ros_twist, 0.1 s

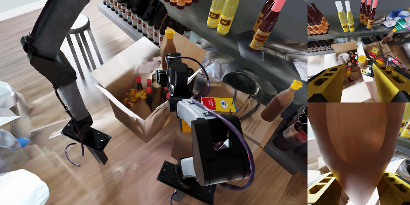R 337 -10 536, 81 51 -29, 53 -85 0, 60. L 322 38 782, 66 -42 -62, -54 -84 -1, 55. Camera -202 -189 1094, 53 24 -82, 42 -91 0

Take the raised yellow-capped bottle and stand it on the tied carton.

right_twist: {linear: {x: 0.003, y: -0.036, z: -0.113}, angular: {x: -0.25, y: 0.42, z: -0.10}}
right_gripper: {position: 0.019}
left_twist: {linear: {x: -0.017, y: 0.044, z: 0.019}, angular: {x: -0.01, y: 0.01, z: -0.06}}
left_gripper: {position: 0.056}
